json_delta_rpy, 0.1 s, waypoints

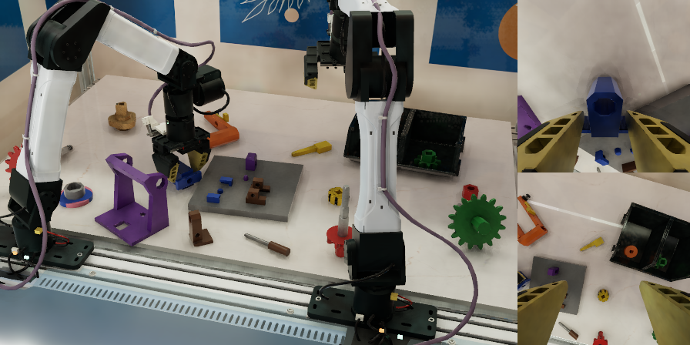R 432 -164 203, 37 10 -92, 26 -97 0, 93. L 288 129 29, 0 0 -100, 84 -54 0, 51. Camera -816 -344 756, 82 23 -52, 27 -96 0

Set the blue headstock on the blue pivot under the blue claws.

{"right": {"position": {"x": -0.8, "y": -0.2, "z": 0.2}, "rotation": {"roll": 0.1, "pitch": -0.2, "yaw": 0.1}}, "left": {"position": {"x": 0.0, "y": -0.1, "z": 0.3}, "grip": 0.09}}
